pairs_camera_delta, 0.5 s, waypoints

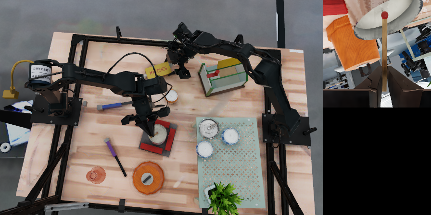R 32 -182 1055, -60 37 71, 32 92 -21, 58. L -38 100 858, 28 92 25, 93 -20 -31, 5. Camera 1005, 1 -25 -97

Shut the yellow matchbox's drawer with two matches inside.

R: position x=+0 y=+2 z=+9 rotation rx=-0.1 ry=-0.1 rz=-0.1 grip=-12 | L: position x=+0 y=+0 z=+0 grip=-5
